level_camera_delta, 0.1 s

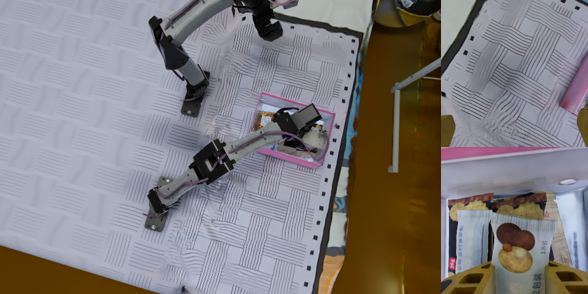R 303 1013 232, 50 86 -3, -29 13 -95, 31. L 156 776 554, 50 86 13, 26 0 -96, 94. Camera 1097, 0 98 20, 100 0 0

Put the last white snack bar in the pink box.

R499501500501500500511 L500500500
